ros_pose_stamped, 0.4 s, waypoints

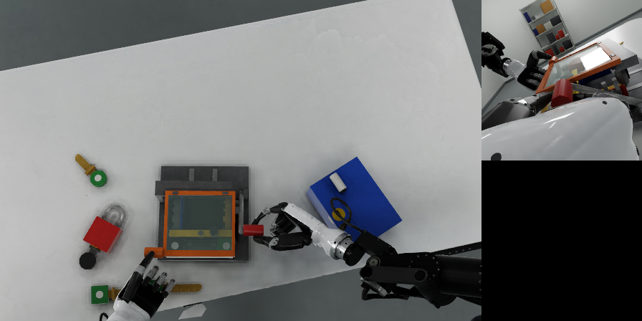R 324 -49 93, 12 99 -8, 88 -14 -45, 22, tips -19 117 200, -20 166 220, -32 110 174, -53 115 167, -72 125 156. L 332 155 90, 84 -47 27, 25 -11 -96, 20, tips 30 115 189, 33 172 200, 39 126 148, 60 131 142, 81 134 135. Camera 170 16 1276, 25 -6 -97, -24 -97 0
right_pose: {position: {x: 0.3242, y: -0.0490, z: 0.0933}, orientation: {x: -0.647, y: -0.344, z: -0.390, w: 0.557}}
right_gripper: {position: 0.0223}
right_thumb: {thumb_x: -0.0190, thumb_y: 0.1172, thumb_z: 0.2003}
right_index: {index_x: -0.0199, index_y: 0.1659, index_z: 0.2200}
right_middle: {middle_x: -0.0316, middle_y: 0.1096, middle_z: 0.1740}
right_ring: {ring_x: -0.0528, ring_y: 0.1150, ring_z: 0.1668}
right_little: {little_x: -0.0720, little_y: 0.1249, little_z: 0.1564}
left_pose: {position: {x: 0.3316, y: 0.1545, z: 0.0903}, orientation: {x: -0.300, y: 0.523, z: -0.683, w: 0.412}}
left_gripper: {position: 0.0200}
left_thumb: {thumb_x: 0.0300, thumb_y: 0.1152, thumb_z: 0.1894}
left_index: {index_x: 0.0328, index_y: 0.1724, index_z: 0.1998}
left_middle: {middle_x: 0.0386, middle_y: 0.1259, middle_z: 0.1482}
left_ring: {ring_x: 0.0603, ring_y: 0.1307, ring_z: 0.1419}
left_little: {little_x: 0.0815, little_y: 0.1344, little_z: 0.1352}

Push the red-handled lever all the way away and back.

right_pose: {position: {x: 0.3238, y: -0.0483, z: 0.0918}, orientation: {x: -0.647, y: -0.348, z: -0.393, w: 0.553}}
right_gripper: {position: 0.0526}
right_thumb: {thumb_x: -0.0190, thumb_y: 0.1170, thumb_z: 0.2003}
right_index: {index_x: -0.0197, index_y: 0.1673, index_z: 0.2200}
left_pose: {position: {x: 0.3314, y: 0.1545, z: 0.0900}, orientation: {x: -0.301, y: 0.523, z: -0.683, w: 0.412}}
left_gripper: {position: 0.0000}
left_thumb: {thumb_x: 0.0299, thumb_y: 0.1145, thumb_z: 0.1895}
left_index: {index_x: 0.0328, index_y: 0.1727, index_z: 0.1998}
